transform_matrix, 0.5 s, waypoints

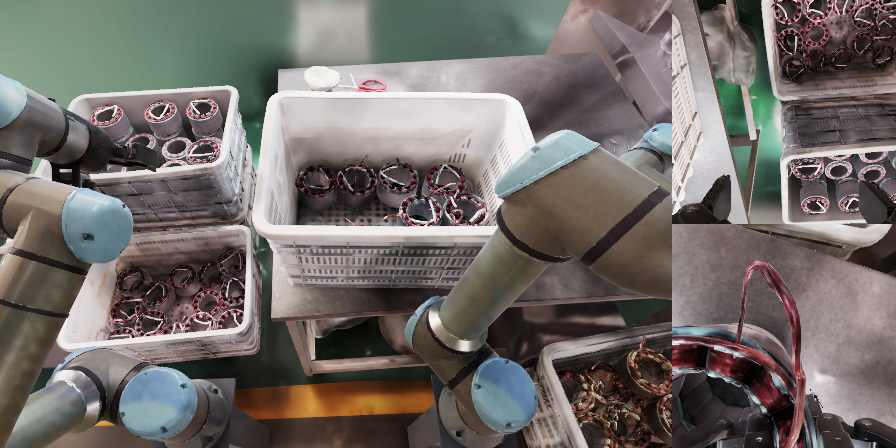R 412 -661 109, -1 1 -100, -32 95 1, 23. L 374 362 430, 47 -1 -88, 3 100 0, 88. Camera -124 -23 982, 54 1 -84, -2 -100 -2
right matrix: -0.947 -0.322 -0.013 0.412 -0.322 0.947 0.010 -0.661 0.009 0.013 -1.000 0.109; gripper: 0.023
left matrix: -0.882 0.027 0.471 0.374 0.023 1.000 -0.014 0.362 -0.471 -0.002 -0.882 0.430; gripper: 0.088

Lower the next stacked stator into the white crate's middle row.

right matrix: -0.903 -0.431 -0.003 0.418 -0.431 0.903 0.000 -0.640 0.003 0.001 -1.000 0.265; gripper: 0.000
